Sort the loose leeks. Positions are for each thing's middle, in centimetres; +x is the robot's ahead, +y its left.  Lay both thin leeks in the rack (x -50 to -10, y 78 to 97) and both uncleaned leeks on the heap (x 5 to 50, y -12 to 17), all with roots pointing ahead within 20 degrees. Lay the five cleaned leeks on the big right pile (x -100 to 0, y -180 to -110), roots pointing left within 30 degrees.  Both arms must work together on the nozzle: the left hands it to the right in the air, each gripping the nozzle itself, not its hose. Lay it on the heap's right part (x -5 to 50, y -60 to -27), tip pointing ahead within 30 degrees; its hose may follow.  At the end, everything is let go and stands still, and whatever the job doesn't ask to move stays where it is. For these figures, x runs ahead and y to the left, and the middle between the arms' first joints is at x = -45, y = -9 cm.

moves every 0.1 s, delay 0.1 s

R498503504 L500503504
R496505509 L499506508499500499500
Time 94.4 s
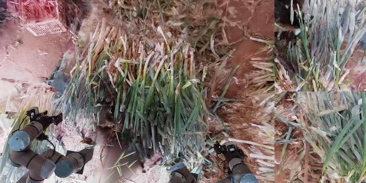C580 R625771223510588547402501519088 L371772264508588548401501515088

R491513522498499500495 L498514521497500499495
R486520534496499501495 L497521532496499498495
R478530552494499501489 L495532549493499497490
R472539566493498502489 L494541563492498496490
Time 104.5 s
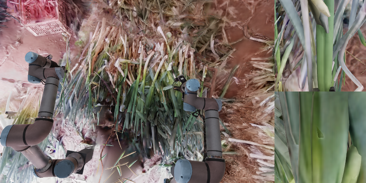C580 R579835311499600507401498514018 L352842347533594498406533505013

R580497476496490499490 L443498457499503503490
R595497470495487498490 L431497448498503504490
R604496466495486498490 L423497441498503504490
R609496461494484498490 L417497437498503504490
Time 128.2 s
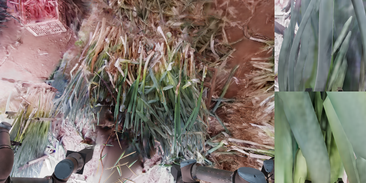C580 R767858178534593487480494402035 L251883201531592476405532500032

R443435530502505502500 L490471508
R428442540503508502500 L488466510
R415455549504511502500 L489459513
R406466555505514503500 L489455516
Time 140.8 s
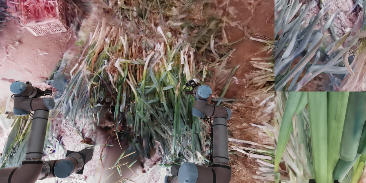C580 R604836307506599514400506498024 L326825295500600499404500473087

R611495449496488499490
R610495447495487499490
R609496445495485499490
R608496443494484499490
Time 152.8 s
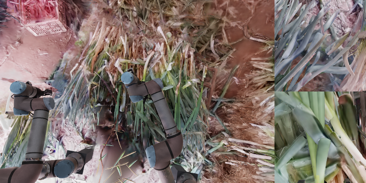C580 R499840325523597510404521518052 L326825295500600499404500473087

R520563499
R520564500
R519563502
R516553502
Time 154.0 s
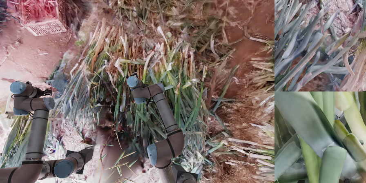C580 R507870326524597509405522520052 L326825295500600499404500473087

R502503500500501500460
R502502500500501500460
hold
R501500500500500500460
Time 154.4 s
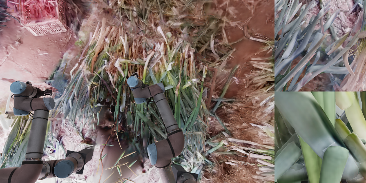C580 R507870326525596509405522520036 L326825295500600499404500473087

R499500499499500500471
R499500498499500500473
R499500498499500500473
R499500498499500500473
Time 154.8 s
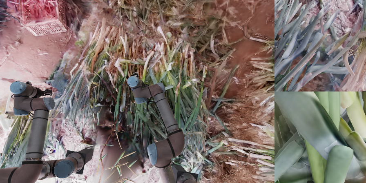C580 R508870326525596509405523520028 L326825295500600499404500473087

R499500498
R499500499
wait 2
R499495499
R499489499
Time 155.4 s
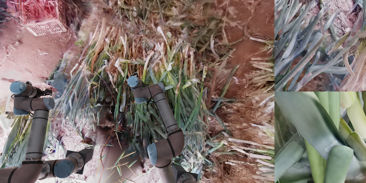C580 R508870326525596509405523520028 L326825295500600499404500473087

R500473498
R500458498
R507438495
R513424492
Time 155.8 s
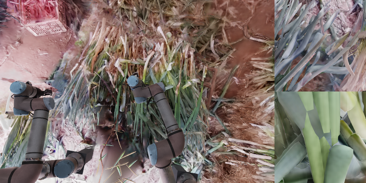C580 R508867325525596508405523520028 L326825295500600499404500473087

R520424488
R525427485
R524442485
R520455487
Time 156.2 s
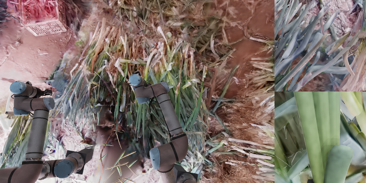C580 R512850323525596508405523520028 L326825295500600499404500473087

R514469491
R508480494
R504487497
R501492498
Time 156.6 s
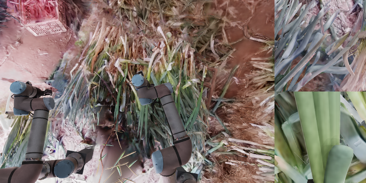C580 R516842321525596508405523520028 L326825295500600499404500473087

R500495499
R499497500
hold
hold
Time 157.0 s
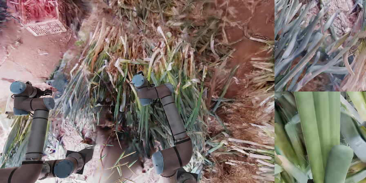C580 R517840320525596508405523520028 L326825295500600499404500473087

hold
hold
hold
R499502500
R500503500
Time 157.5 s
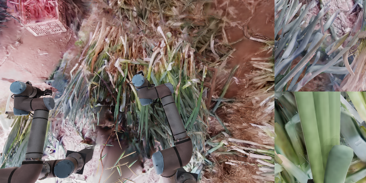C580 R517840321525596509405523520028 L326825295500600499404500473087

R500502499
hold
hold
hold
hold
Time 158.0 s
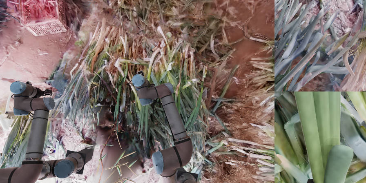C580 R517840321525596509405523520028 L326825295500600499404500473087

R506499498 L501501500
R511498498 L502501501
R528497494500498500490 L504501502
R544495492500497500490 L506502502
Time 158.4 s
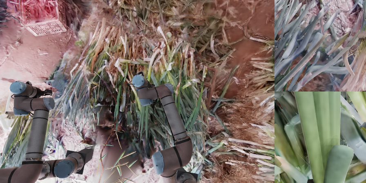C580 R517841320525596508405523520028 L327825296500600499404500473087

R567494487499495500490 L509502503500499501500
R584493482498494500490 L511503504
R599493479498493500490 L514504506
R609492476498493499490 L517504507
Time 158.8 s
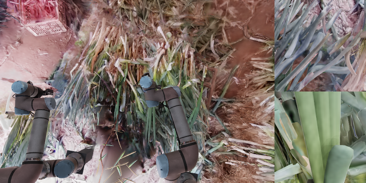C580 R532840317525597508404523516028 L328825296500600499404500472087

R614492474498492499490 L520505508499498500500
R617492473498492499490 L523506509
R619492473498492499490 L527507511
R619492473498492499490 L530506512498498500500
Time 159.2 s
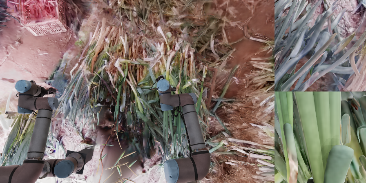C580 R558839312525597508403524510028 L333827298500600499404499471087

R619492473498492499490 L533506514
R619492473497492499490 L536507515498498501500
R619492471497492499490 L538508516498497501500
R619492469497491499490 L540508516498497501500
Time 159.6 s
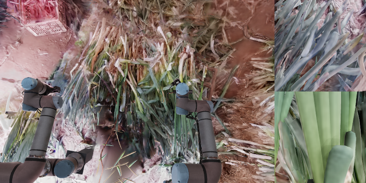C580 R587837306525596508403525503028 L341828301500600498405499470087

R618493466497490499490 L540508517498497501500
R617493463497488499490 L541508517498497501500
R616493460496487499490 L541508517498497501500
R615493457496486499490 L541508517498497501500
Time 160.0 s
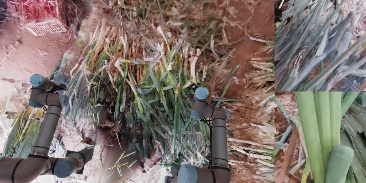C580 R616836299525597507404526494028 L350830306499600496406498467087

R613494453495485499490 L541508517498497500500
R612494450495484499490 L542508517
R610494446494482498490 L542509517498498500500
R609495443494481498490 L542509517498498500500
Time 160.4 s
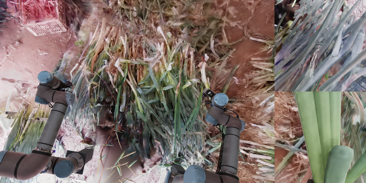C580 R643834289525597506405526481028 L360832310499600494406497465087

R607495440494479498490 L542509517498497501500
R606495437493478498490 L542509517498497501500
R604496435493478498490 L542508517498497501500
R604496434493477498490 L542508517498497501500
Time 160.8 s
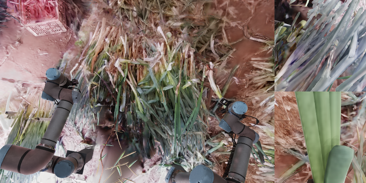C580 R669834275526596506410526464028 L370834314498600493407496463087

R603496433493477498490 L542508517498497501500
R603496432493477498490 L542508517498497500500
R601496429493477497490 L542509517499497500500
R599496427493477497490 L542509517499497500500
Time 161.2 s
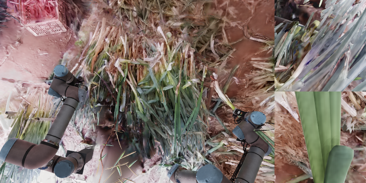C580 R694833260526596505420525446028 L380836318498600491408495461087

R595497422492477497490 L542509517498498500500
R592497418492477497490 L542509516498498501500
R586497412492477497490 L542509516498498501500
R581497407493477498490 L542509516498497501500
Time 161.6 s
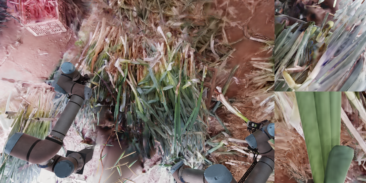C580 R718833242528596504432522430028 L390838323498599490409494459087

R574498402493477498490 L542509517498497501500
R567499397493477498490 L542509517498497500500
R559500393493478498490 L543509517498497500500
R552500389493478498490 L543508517498497500500
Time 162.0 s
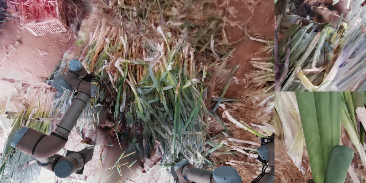C580 R736832219529596504448519417028 L399840327498599489410493457087

R546499387493479498490 L542508516498497501500
R542500385493479498490 L541508516498497501500
R539500384494480498490 L539508515
R538500383494480497490 L537508515
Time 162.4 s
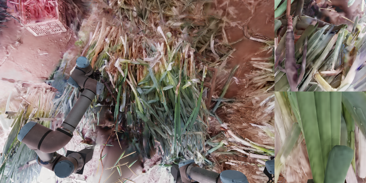C580 R749833193529596503464514408028 L409842331497599487411492455087

R535501389494481497490 L535508514499498500500
R532503396494482498490 L532507513
R527515413495486498490 L529506511498498500500
R523529429496489499490 L526506510
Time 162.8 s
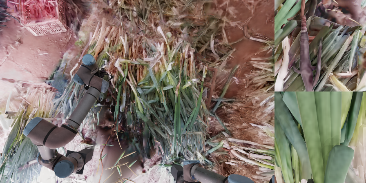C580 R758833166531595503479510403028 L418844335497599486412491453087

R520542448498493499490 L523505509
R515554463499495499490 L520504508
R510555476 L516504506
R507550485 L513503505499499501500
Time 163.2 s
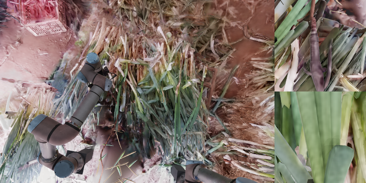C580 R763842153531595504487508401028 L423845337498599485412491453087

R504540491 L510502503
R503532495 L508502503
R502522497 L505501502
R501514498 L503501501
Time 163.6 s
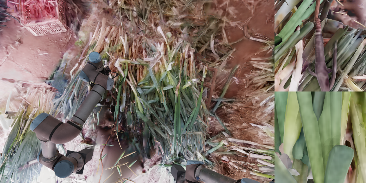C580 R764853150532595504488508401028 L426846338497599484413490452087

R501508498500500500523 L502501501
R501504498500500500523
R501502498500500500523
R501501499500500500523
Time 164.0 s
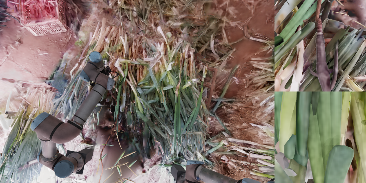C580 R764855150532595504488508401028 L427846338497599484413490452087

R500501499500500500522
R500500499500500500507
hold
hold
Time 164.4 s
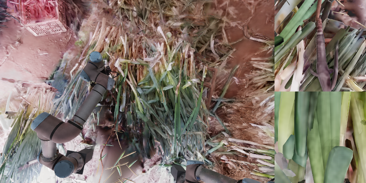C580 R764855150532595504488508401051 L427846338497599484413489452087

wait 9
R499496500 L500505498
R498493500 L500511496
R495484500 L500526490501500498500
R492475500 L500540484
R487462499 L500554479501499497500
R482451499 L500564476501499497500
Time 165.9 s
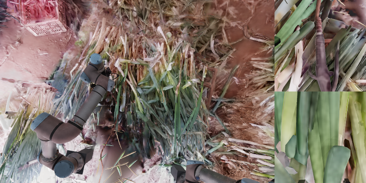C580 R763852150532595504488508401051 L426852336498599484413490452087

R473446503500501501500 L500567478
R465443507 L500566481
R454450515501502503500 L500557486
R445457522501503504500 L500549489
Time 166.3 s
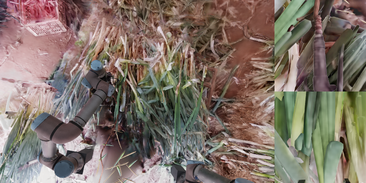C580 R757839150531595504488508401051 L426867331500599485413493451087

R432468533502503506500 L500538492
R422476540502504507500 L500530494
R411483548502504508500 L500523496
R403486553502505508500 L500518497
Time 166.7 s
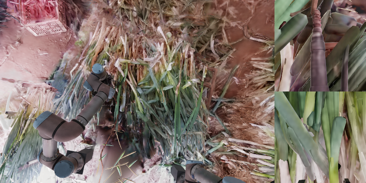C580 R742830157527596504485509402051 L426877329500599485413493451087

R398489557503505509500 L501513498
R395490559503505509500 L501509498
R393491559503506509500 L501505499500500500460
R392492560503506509500 L501503499500500500460
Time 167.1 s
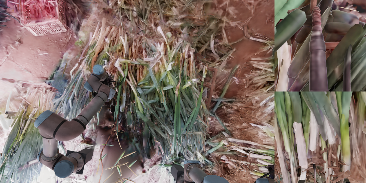C580 R718827170520598505480510403051 L426880329500599485413493451087

R392493560503506509506 L501502499500500500460
R392494560503506509506 L500502499
R392495559503505510508 L500502499500500500460
R391495559503505510508 L500501499500500500460
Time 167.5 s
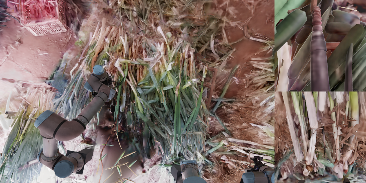C580 R691825184513599507474510404052 L426880329500599486413493451069

R391495559503505510508 L500501499499500500460
R391495559502506510500 L500501499499500500460
R391494559502506509506 L500495499
R391494559502506509505 L500488499
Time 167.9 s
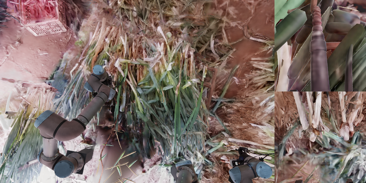C580 R668824197506599509470510405058 L426881329500599486413493451069

R391494559503506509506 L500471500
R391494559503505510500 L500454500
R391494559503505510506 L505435501501499499490
R391494559503505510500 L509425498501498499490
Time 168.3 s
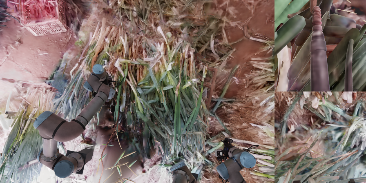C580 R639822213498599511464510407064 L426876328500599484413492451069

R391493560503506509506 L523420492500493497490
R392493560503506509500 L535418486499490496490
R392493560503506509506 L552423478498486495490
R391493561503506509500 L565429472497483494490
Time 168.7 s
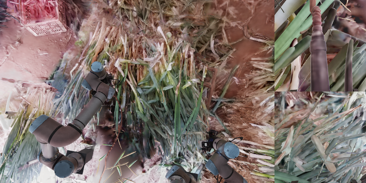C580 R612821227491599514459509409068 L431859327502599484415493447069

R391493561503505510506 L576443467497481493490
R391493561503505510500 L584454463497481493490
R390493561503505510506 L590465460497481492490
R390493561503505510500 L593472459497481493490
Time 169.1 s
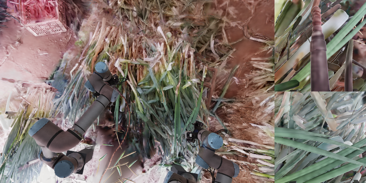C580 R586819241484597517454507412073 L448845319510598482424496435069

R390493561503506509506 L589477461498482493490
R390493561503506509500 L583481463498484494490
R390493561503506509505 L566485470498487495490
R390494561503506510500 L551488477499490496490
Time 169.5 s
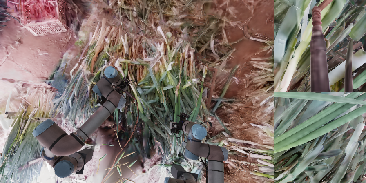C580 R560818255477595520449506414078 L470840310517597482434498425069

R390494561503505510505 L533491485499494497490
R390494561503505510500 L520493492500496498490
R395494558503505509505 L511494496
R400494555503505509505 L505495498
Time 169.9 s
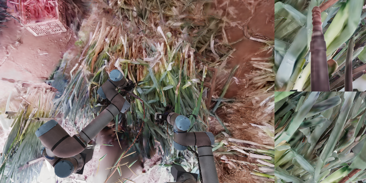C580 R534816270471593523445503417081 L479839306521596483439499421069

R410495549502505508505 L503495499
R419496544502504507500 L501496500
R433497537502503506500 L501496500
R443497531502503505500 L500497501
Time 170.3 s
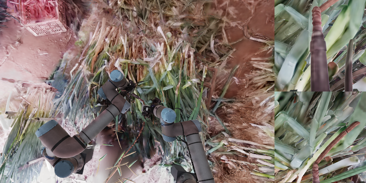C580 R512815281465590526441501419086 L480838306521596483440499420069

R458498524501502503500 L500498500
R468498518501501502500
R480499512
R488500507
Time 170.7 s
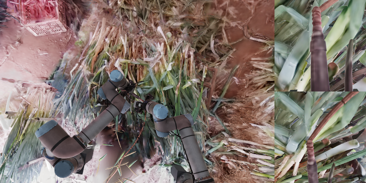C580 R500814287463589528440500420087 L481837306522596483440500420069

R493500504
R496500502
R498500502
R499500502
